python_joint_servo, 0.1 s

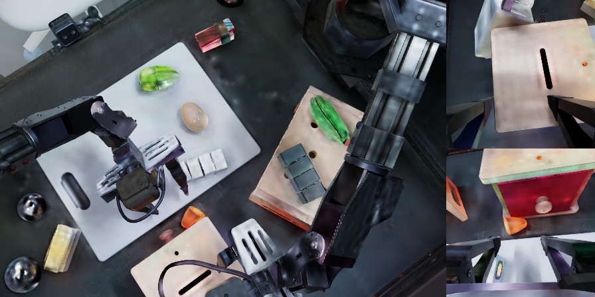R joints 10 29 6 -48 69 130, 74 -16 52, 70 5 -71, -6 -99 -12, 55. L joints 36 19 1 -30 45 59, 249 -5 137, -4 -57 -82, -99 11 -3, 58. Camera 164 30 794, -15 11 -98, 57 82 1
right.servo_j([0.169, 0.510, 0.097, -0.844, 1.205, 2.270])
right.gripper.move(0.055)
left.servo_j([0.629, 0.324, 0.024, -0.525, 0.786, 1.027])
left.gripper.move(0.058)

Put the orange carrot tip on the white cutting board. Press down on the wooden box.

right.servo_j([0.145, 0.534, 0.030, -0.833, 1.251, 2.285])
right.gripper.move(0.054)
left.servo_j([0.629, 0.313, 0.023, -0.526, 0.783, 1.028])
left.gripper.move(0.057)
